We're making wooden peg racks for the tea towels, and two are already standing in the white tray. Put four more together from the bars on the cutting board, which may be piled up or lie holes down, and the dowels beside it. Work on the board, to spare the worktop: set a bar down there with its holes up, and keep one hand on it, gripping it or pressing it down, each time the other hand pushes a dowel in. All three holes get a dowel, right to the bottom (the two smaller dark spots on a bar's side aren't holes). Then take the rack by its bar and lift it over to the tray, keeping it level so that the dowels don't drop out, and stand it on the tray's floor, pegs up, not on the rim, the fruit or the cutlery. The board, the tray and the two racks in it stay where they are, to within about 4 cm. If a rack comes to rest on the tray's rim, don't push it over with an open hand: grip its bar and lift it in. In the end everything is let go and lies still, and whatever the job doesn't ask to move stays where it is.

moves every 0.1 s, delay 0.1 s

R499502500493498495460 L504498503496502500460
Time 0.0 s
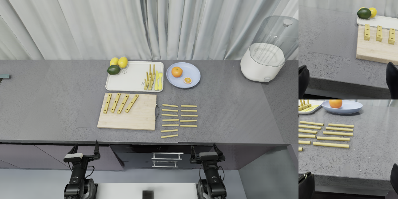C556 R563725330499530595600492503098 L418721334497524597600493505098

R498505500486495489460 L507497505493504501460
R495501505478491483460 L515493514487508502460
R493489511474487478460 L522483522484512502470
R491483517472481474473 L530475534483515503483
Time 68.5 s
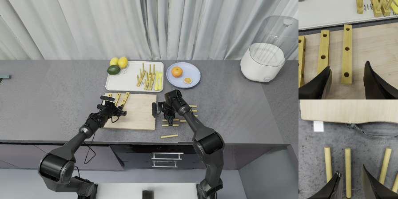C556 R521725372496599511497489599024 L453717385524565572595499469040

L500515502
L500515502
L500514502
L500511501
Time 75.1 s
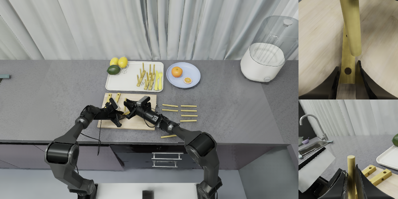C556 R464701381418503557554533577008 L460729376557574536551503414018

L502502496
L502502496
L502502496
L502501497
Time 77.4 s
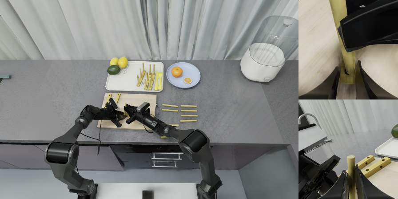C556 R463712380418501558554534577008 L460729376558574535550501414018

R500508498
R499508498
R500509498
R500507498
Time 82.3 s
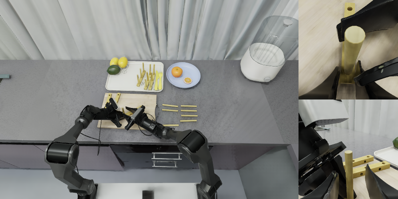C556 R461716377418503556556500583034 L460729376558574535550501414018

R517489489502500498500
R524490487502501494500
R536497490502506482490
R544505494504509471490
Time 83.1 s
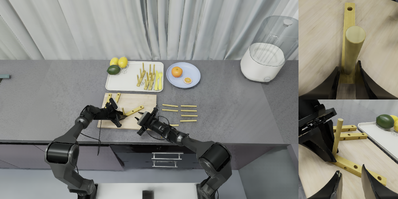C556 R483717369434539564557470577024 L460729376558574535550501414018

R550512488493498457500
R548511487491494456500
R545513485484490459500
R547515485480490461500
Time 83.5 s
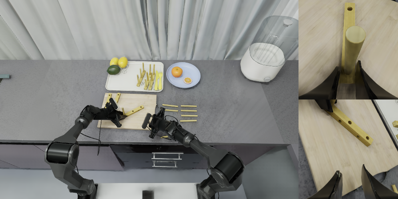C556 R501719364462573556533454582024 L460729376558574535550501414018

R546517487475488464500
R545520487471487466500
R541522491468487471500
R538522495468488475500
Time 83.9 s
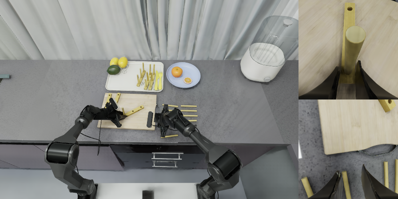C556 R512720361482592535511467594024 L460729376558574535550501414018

R529519501475493483500
R521516505481496488500
R515512501487499492500
R511510496490499494500
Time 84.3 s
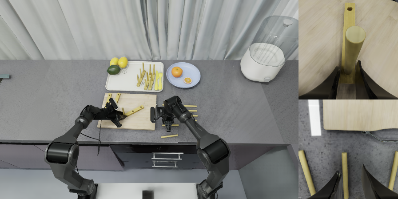C556 R518723365493599514500486599024 L460729376558574535550501414018

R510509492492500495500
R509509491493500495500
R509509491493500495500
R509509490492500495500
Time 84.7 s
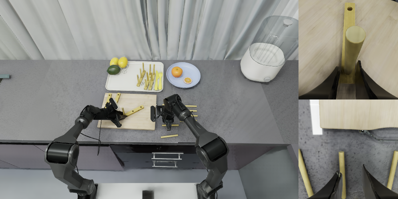C556 R519723366494599513500487599024 L460729376558574535550501414018

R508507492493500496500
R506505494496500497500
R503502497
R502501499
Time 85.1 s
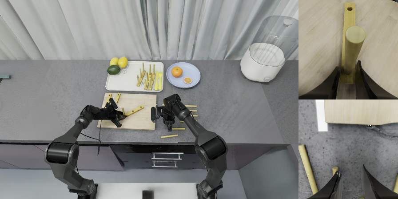C556 R520725364497600508500492600024 L460729376558574535550501414018

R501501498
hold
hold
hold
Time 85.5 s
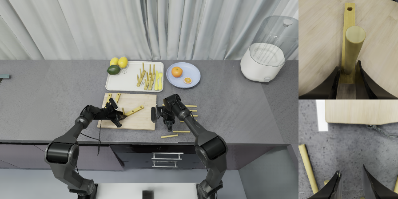C556 R520725364497600508500492600024 L460729376558574535550501414018

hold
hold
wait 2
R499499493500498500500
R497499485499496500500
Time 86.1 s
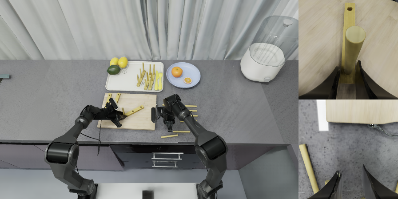C556 R521726363498600507500493600024 L460729376558574535550501414018

R495499469498493499500
R493499457498490499500
R494500460498491499500
R496500468499493499500
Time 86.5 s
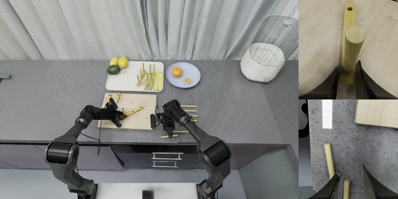C556 R520726353498600504492496600024 L460729376558574535550501414018

R497500483500496500500
R498501493
hold
R498501501
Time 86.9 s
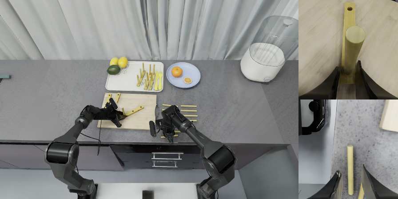C556 R519725347499600504487496599024 L460729376558574535550501414018

R498501501
R498501501
R499501501
hold
R497507504
R495512506501500501500
R496522505500500500500
R498530502498500499500
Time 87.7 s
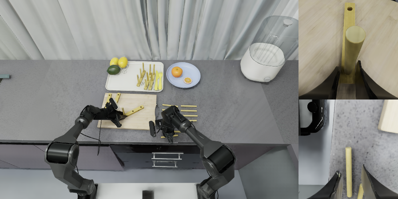C556 R518727347498600504487495599024 L460729376558574535550501414018

R500528499497500498500
R501523498497500498500
R500514498497500498500
R500509498
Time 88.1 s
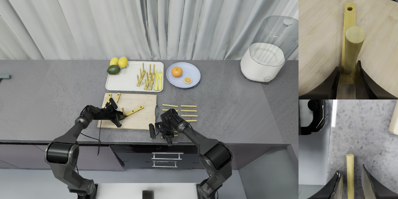C556 R519735347500600502487498599024 L460729376558574535550501414018

R500505499
R500505498
R500504498498500499477
R500503499498500499477
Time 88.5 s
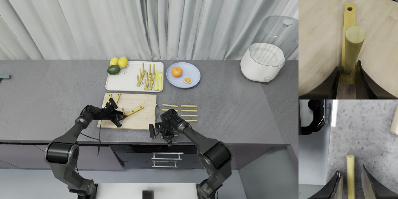C556 R519735347500600502487498599010 L460729376558574535550501414018

R500503499499500499491
R499502500499500500493
R501500498498500499493
R503497496497500498493
R501486500501502500493
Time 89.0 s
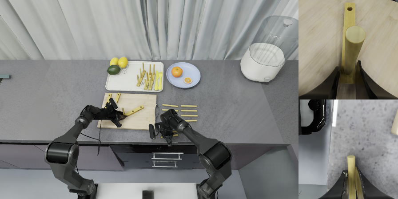C556 R519735347500600502487498599008 L460729376558574535550501414018

R499474505504504501493
R492464518515511508493
R486458530525517513493
R478455535531521520493
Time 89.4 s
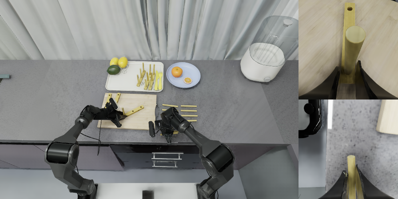C556 R517728349497600509494490599008 L460729376558574535550501414018

R472454536535523526493
R470453534533522532493
R468452534531521537493
R464450535527518542493
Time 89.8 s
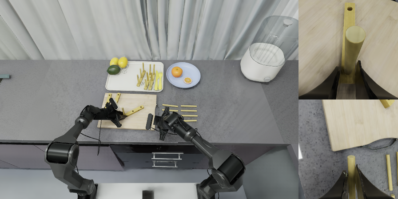C556 R510716358480587545525460588008 L460729376558574535550501414018

R462447535525515545493
R459446533520510549493
R457445531517506551493
R456447530512501553493
